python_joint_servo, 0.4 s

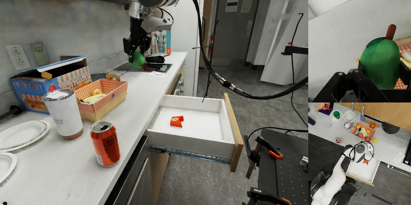R joints -5 21 4 -91 -6 128 9, 736 -27 408, 27 -6 -96, 13 99 -2, 59. Camera 294 497 543, 50 -73 -46, -84 -55 -4
arm.servo_j([-0.089, 0.369, 0.078, -1.587, -0.106, 2.240, 0.157])
arm.gripper.move(0.059)

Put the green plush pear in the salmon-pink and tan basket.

arm.servo_j([-0.065, 0.560, 0.132, -1.347, -0.104, 2.262, 0.004])
arm.gripper.move(0.019)
